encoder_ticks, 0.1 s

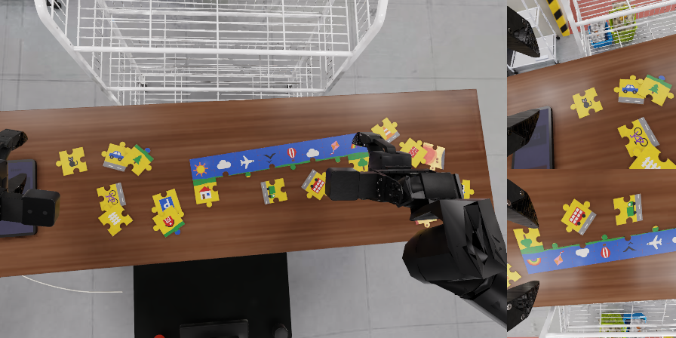R joints -8 -73 31 -136 14 52 60, 399 -314 162, 32 7 -94, 95 -5 32, 70. L joints 72 101 44 -133 -5 43 -38, 439 326 167, 45 -2 -89, -86 23 -45, 70. Camera 301 -30 929, 12 -10 -99, -7 -99 9
1953,1215,2397,504,2212,2643,2735,70,2869,3192,2547,530,1990,2542,1613,70

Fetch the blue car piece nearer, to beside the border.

1912,1191,2418,584,2202,2564,2844,65,3114,3361,2837,689,1980,2452,1369,64
